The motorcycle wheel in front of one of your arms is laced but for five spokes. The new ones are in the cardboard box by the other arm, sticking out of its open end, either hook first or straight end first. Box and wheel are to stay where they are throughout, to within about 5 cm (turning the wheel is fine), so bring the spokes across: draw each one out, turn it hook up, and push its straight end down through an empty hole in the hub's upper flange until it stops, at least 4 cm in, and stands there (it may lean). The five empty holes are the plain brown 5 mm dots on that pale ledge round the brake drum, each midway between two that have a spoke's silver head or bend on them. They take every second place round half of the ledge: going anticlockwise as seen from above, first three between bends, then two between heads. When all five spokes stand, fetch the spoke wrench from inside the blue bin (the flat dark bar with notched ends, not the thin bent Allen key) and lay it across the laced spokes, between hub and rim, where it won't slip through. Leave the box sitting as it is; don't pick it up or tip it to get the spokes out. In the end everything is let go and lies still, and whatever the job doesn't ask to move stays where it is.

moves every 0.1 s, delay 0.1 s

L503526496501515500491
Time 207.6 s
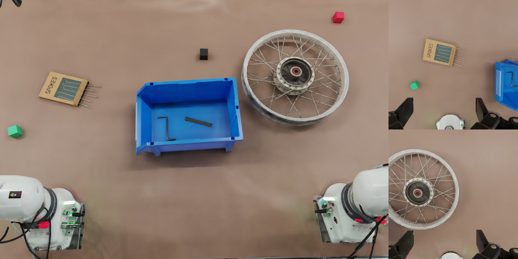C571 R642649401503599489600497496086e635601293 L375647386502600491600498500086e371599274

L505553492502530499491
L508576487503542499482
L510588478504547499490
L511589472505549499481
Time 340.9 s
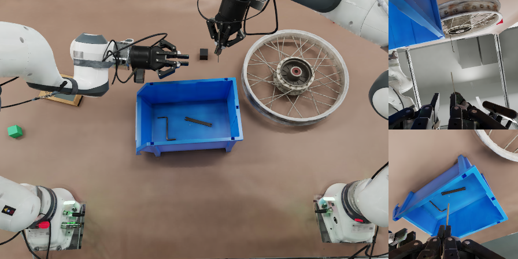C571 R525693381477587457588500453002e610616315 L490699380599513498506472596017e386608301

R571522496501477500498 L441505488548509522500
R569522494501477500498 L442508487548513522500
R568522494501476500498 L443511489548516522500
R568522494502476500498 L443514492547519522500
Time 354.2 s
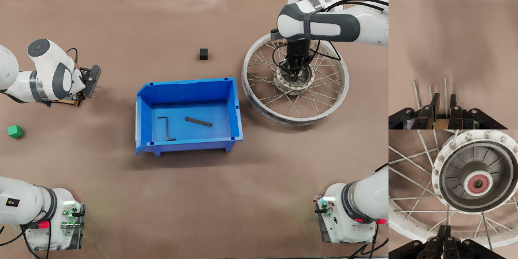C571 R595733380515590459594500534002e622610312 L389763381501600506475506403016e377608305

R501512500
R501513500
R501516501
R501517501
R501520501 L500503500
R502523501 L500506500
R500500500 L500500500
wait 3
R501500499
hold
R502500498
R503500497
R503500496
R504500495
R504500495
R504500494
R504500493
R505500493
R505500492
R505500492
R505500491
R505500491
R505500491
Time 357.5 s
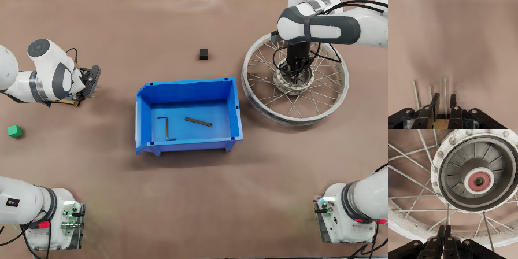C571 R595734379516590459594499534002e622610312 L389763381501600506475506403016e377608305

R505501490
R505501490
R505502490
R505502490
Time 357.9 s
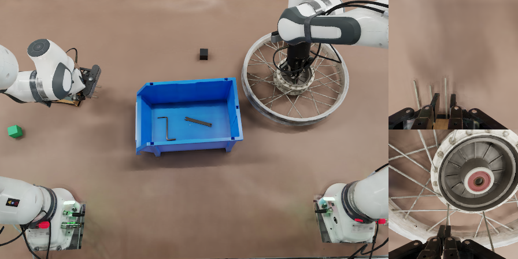C571 R595734378516590459594499534002e622610311 L389763381502600506475506403016e377608305

R505502490
R500500500500500500498
hold
hold
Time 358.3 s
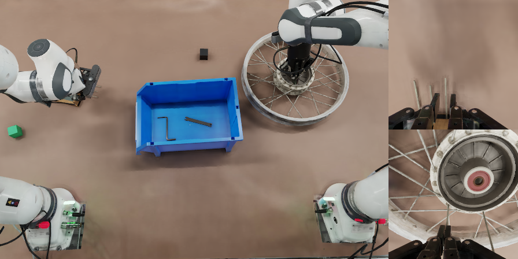C571 R595735378516590460594499534002e622610311 L389763381502600506475506403016e377608305

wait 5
R500501500
R500503500
R500505500
R500507500
R500510501
R500513501
R500513501
R500515501
R500515501
R500514501
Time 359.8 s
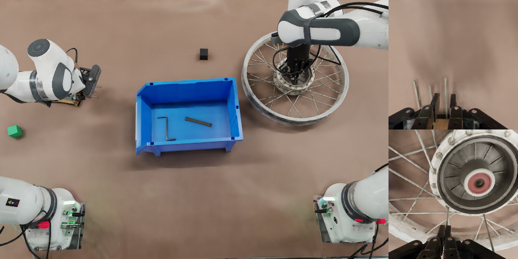C571 R595737379516590460594499534002e622610312 L389763381502600506475506403016e377608305

R500514501 L500504500
R500514500 L500507500
R500513500 L500508500
R500500500 L500500500
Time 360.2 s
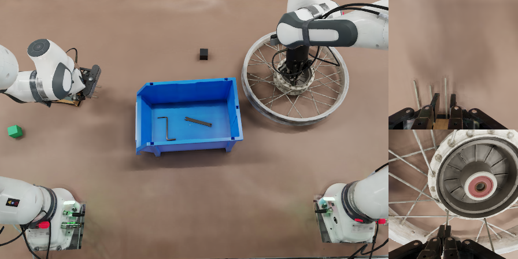C571 R595739379516590460594499534002e622611313 L389763381501600506475506403016e377608305

R500500500
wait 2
R500501500
R500502499
R500504499 L500503500
R500505499 L500506500
R500506499 L500508501
R500509499 L500509501
R500512499 L500510501
R500514499 L500510501
R501516499 L500510502
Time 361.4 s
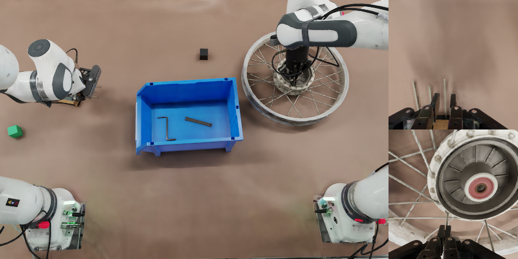C571 R595740379516590460594499534002e622611314 L389764380501600505475506403016e378609306

R501517499 L500510502
R501516499 L501510503
R501513499 L501510503
R501511499 L501510504
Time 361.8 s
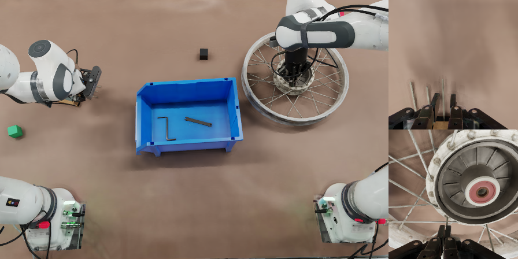C571 R595742379516590460594499534002e622612315 L389765380501600505475505403016e378609306

R501509498 L501510504
R501508498 L501511505
R501508498 L500511504
R501508498 L500511504
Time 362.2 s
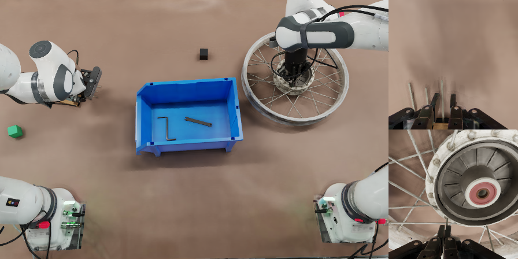C571 R596742379516590460594499534002e622612315 L389765380501600505475505403016e378609307

R501508498 L500512504
R501507498 L500511503
R501506498 L500512503
R501504498 L500511503
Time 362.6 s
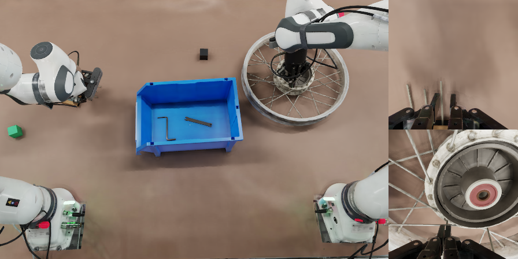C571 R596743379516590460594499534002e621612315 L389767379501600505474505403016e378610308

R501503498 L500510503
R501503498 L499510503
R501503498 L499510503
R501503498 L499510502
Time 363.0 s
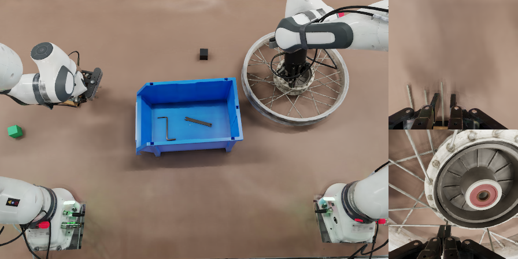C571 R596743379516590460594499534002e621612315 L389767380501600505475505403017e378610308

R500500500 L500500500
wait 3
R499501501 L500500501
R498502502 L501500502
R498502502
R498503502
R498503502500500500524 L501500501500500500484
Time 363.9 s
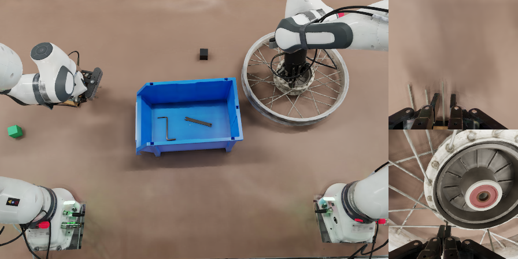C571 R596744379516590460594499534002e621612316 L390767380501600506475506403017e378610308

R498502502500500500524 L501500501500500500484
R498502502500500500523 L501500501500500500484
R498499504501500500510
R499499506
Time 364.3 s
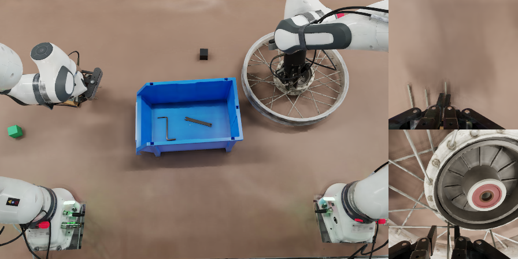C571 R595745378516590459594499534026e621613316 L389767380501600506475506403002e378610308

R499499506 L501499502
R499499506
R499499506
R499499506
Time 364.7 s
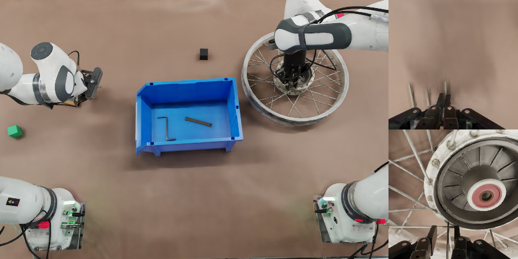C571 R595745378516590459594499534026e621613316 L390767380501600506475506403002e378610308

R499499506
R499499506
R499499506 L501499499
R499499506 L502498499499500499499
R499499505 L505498498
R499499503 L507498497
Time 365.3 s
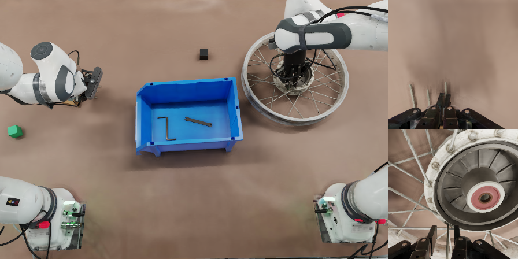C571 R595745380515590460594499533026e621613316 L390766381501600506475506403002e378610308

L509498496
L510498495
R500499498 L508498496
R500499498 L506498496
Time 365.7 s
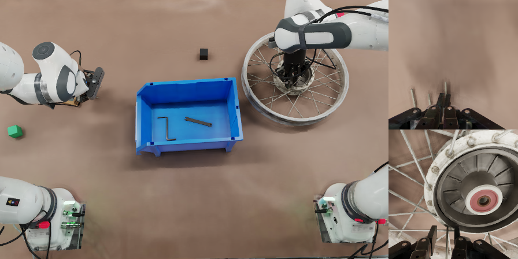C571 R595745380515591461594499534026e621613316 L392766380502600506474506404002e378610308

R500499498 L503498497
R500499498 L502498497
R500499498 L501498497
R500499498 L501498497
R500499498 L501498497
R500499498 L501498497
R500499498 L501498497
R500499498 L501498497
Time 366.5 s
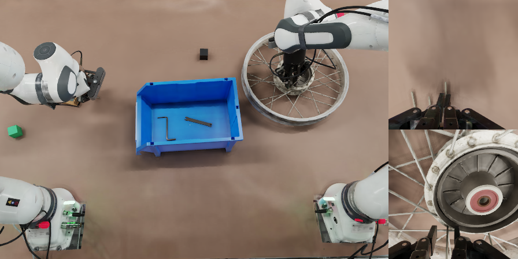C571 R595745380516591461594499534026e621613316 L393766380502600506474506404002e378610308

R500499498 L501498497
L501498498
L501498499
L501498499
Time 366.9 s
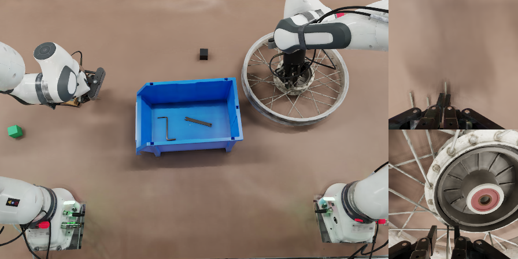C571 R595745380516590460594499534026e621613316 L393767380502600505475505403002e379610308

L501497500
L501497500
L501497500
L500497500
L500498500
L500498500
L500498500
L500498500
L500498500
L500498499
L500498499
L502497499500500499499
L505496498
R498491507 L510496496
R496483514 L514496495
R494472518 L519497494500500499499
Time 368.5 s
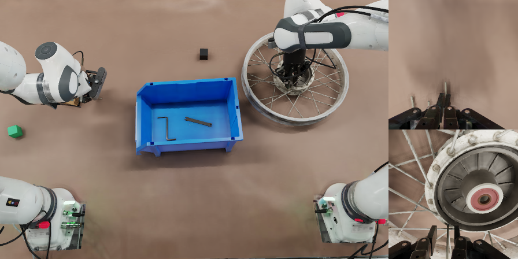C571 R595742381516590460594498534026e621613316 L396766379503600505475505403002e379610308

R493465520 L522497492
R493455517 L523497492
R494446513 L523497492500500499499
R493439509 L523497492
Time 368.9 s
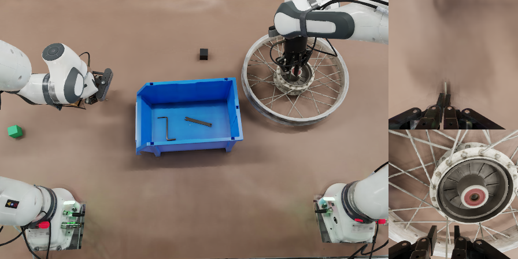C571 R594731387517590460594498534026e621612315 L403766377504600504475505403002e381610307

R492434506 L524497492
R478440503 L525497492
R465449501 L527497492
R447462500500503503500 L527497492
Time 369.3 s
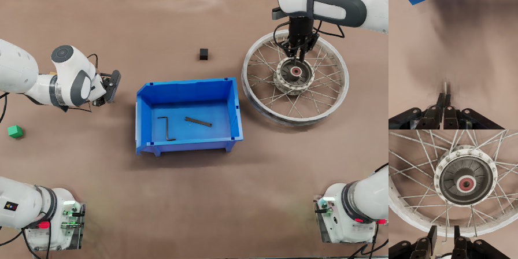C571 R591712389518590461594496534026e621611313 L411766375505600503476504403002e384610306

R435472500499507503500 L526497493
R431478502498515503500 L525497494501501500499
R431482505497522503500 L524497495
R434484509496528504500 L516483498500497498499
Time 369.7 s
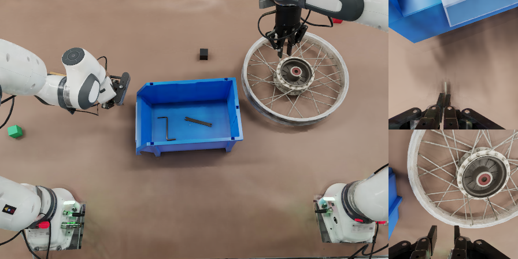C571 R573702387512591460597497522026e618612313 L420765372506600503476504403002e386609305

R435484511495530504500 L509468500499493497499
R436483512495531504500 L502450501496481492499
R435481512496531503500 L498435501494471488499
R434480511496531503500 L496427500491462485499
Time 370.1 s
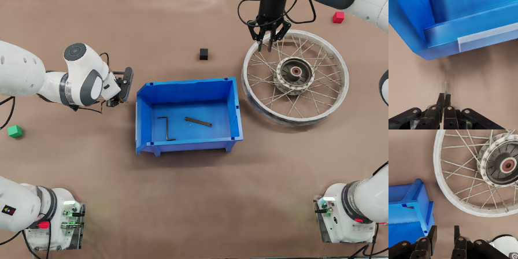C571 R553696390495589456599499486026e614616319 L425753372514599500497500400002e383606296

R433479510496531503500 L495425499490457483499
R434479509496531504500 L499429499488455482499
R435479510497531504500 L502435499486455482499
R439482509498528504500 L507443499483455482499
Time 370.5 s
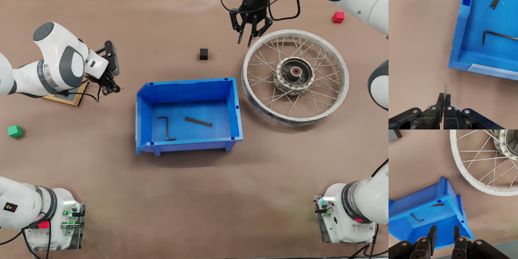C571 R537690390482588456591498459026e611619320 L427733372532595498536486408002e378601284

R444485506498525503500 L510449501481455482499
R453490500498519503500 L515454504479456481499
R459494495499514503500 L519457506477457481499
R472497497499508503500 L523461508475459481499
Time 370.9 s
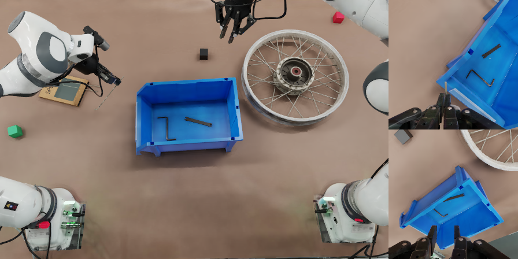C571 R523686390473588460581497441026e609619320 L435718371553585498566457439002e374599275

R482499499500505504500 L526464509473460481499
R489499502500503504500 L530468510470462481499
R493500503500503504500 L533471511468464481499
R494500503499503504500 L538476512466466481499
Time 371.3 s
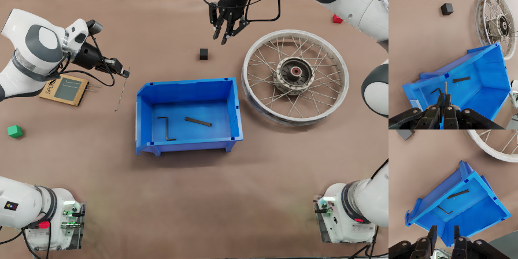C571 R520686389473588460580498440026e608619319 L446706372571570498569429485002e374599273

R494500502499503504500 L543480514464468482499
R494500502499503504500 L549487515461470482499
R495500503500502503500 L554492516459473482499
R495500503500502503500 L559498518457475482499
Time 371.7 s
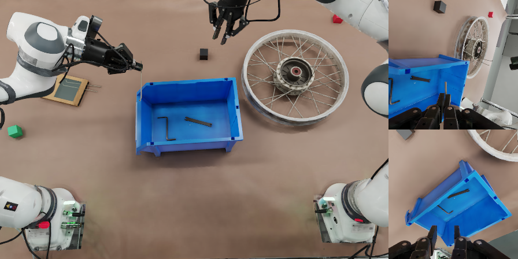C571 R520686389472588460579498439026e608619319 L462696373586551499548419534002e375599276

R495500503500502503500 L561502520456477482499
R495500503500502503500 L563505521455480483499
R495500503500502503500 L565508522454483483499
R495500502499502503500 L566510523453486483499
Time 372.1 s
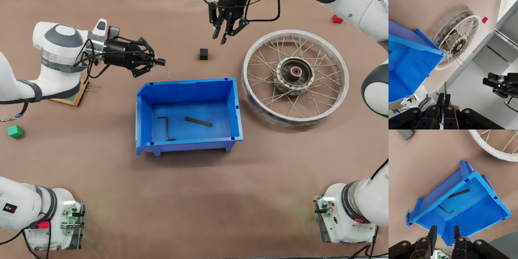C571 R519685389471587461579499439026e608619319 L482692374595530499520438576002e380602286

R497501501499502502500 L568512523453488482499
R499502500 L563514523456490484499
R499503500 L558517522460492486499
R499503499 L547517521467494489499
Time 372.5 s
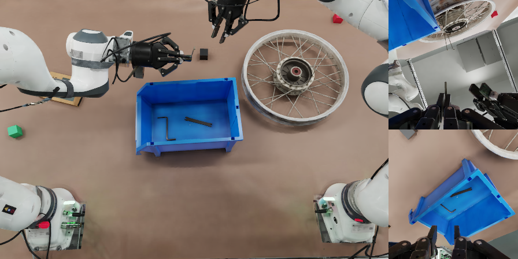C571 R519685390470587461578499438026e608619319 L503690377600509500502476597002e387607299

R499503499 L538517520472495491499
R499502499 L522516518482497495499
R499502499 L509516515490498499499
R499502499 L501516513495498501499
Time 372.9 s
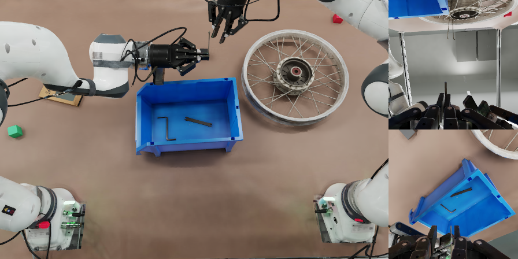C571 R519685390470587461578499438026e608619319 L513690379600499500500497600002e391612306

R499502499 L497515512497497502499
R499502499 L496515510497498502499
R500502499 L496515509498498502499
L496515509498498502499
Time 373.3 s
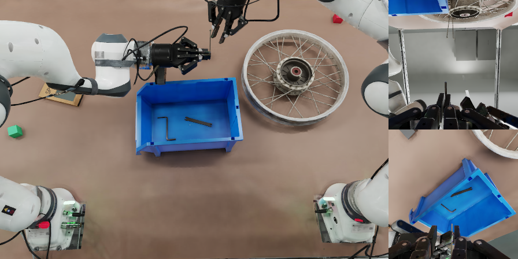C571 R518685389469587461578499438026e608619319 L513690380600499501499499600002e392612307

L496516509498498502499
L496516509498498503499
L496516509498498503499
L496516509498498503499
L496516509498498503499
L496516509499498503499
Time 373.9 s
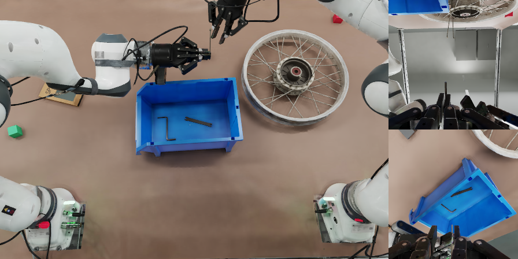C571 R519686390469587461578499437026e608619319 L513690380600499501499499600002e392612307

L496516509499498503499
L496513508
L497510508
L497508508
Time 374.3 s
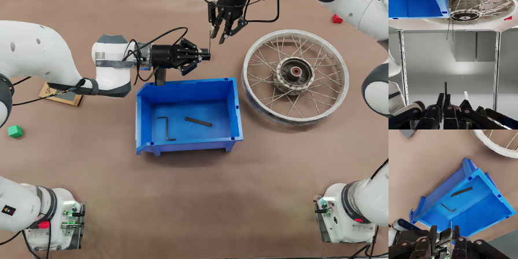C571 R518686389469587460578499437026e608619319 L513692380600500501499500600002e392613308

L497507508
L497507507
L497508507
L497507506
L498506504
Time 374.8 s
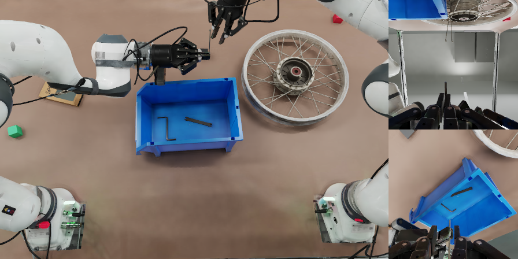C571 R518686389469587460578499437026e608619319 L513693381600500502498500600002e392613308

L498505504
L498505504
L498505504
R498498493 L498505503
R495497486 L498505503
R492496480 L499505503
R491495477 L499504502
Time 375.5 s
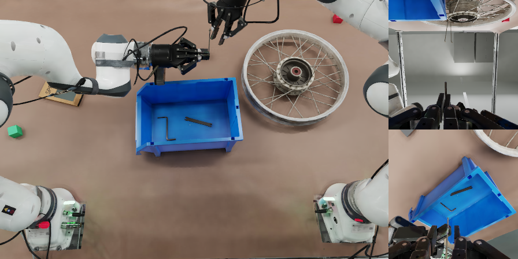C571 R517685387469586460578500438026e609618318 L512693381600500503497500600002e392613308

R491495478 L499504502
R492496481 L499503502
R492498485 L499503502
R492500489 L499503502
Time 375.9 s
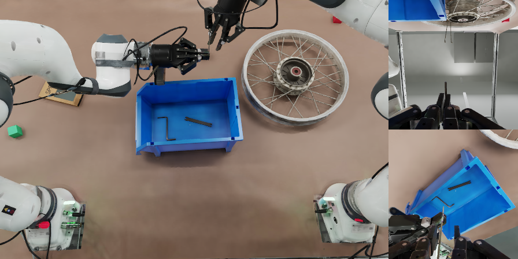C571 R515684381469587461579500439026e609615314 L512693381600500503497500600002e392613308

R494501493 L499503502
R495501493 L499503502
R496500495499501499474 L499503502
R497499496499501499474 L499503502
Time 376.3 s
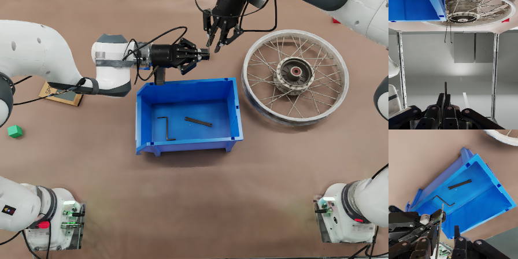C571 R514684380469587461579501438025e609614313 L512694382600501503497501600002e392613308

R497499496499501499475 L499502502
R501500493498500498492 L497503504
R502500493 L496503505
R502500493 L496503505
